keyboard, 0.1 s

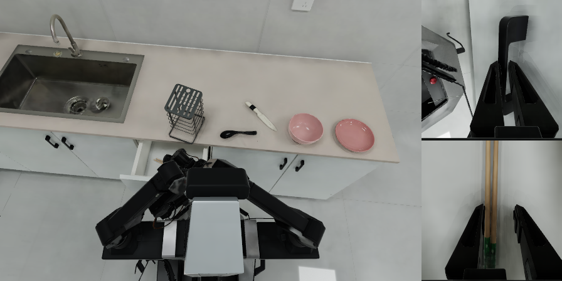R -143 1151 480, -46 79 40, 38 -23 90, 26. L -186 1116 324, -17 81 55, 7 -55 83, 8. Camera 988, 2 88 48, 100 -2 0

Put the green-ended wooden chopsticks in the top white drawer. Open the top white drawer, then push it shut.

L> x8
